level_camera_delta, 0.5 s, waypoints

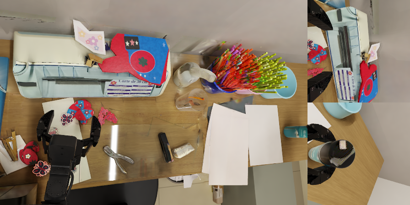R 1037 710 5, 53 65 54, 71 0 -71, 58. L -18 674 56, 11 56 82, 99 -2 -12, 105. Camera 842, 32 94 13, 95 -32 0

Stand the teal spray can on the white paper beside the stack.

R511505503501500499459
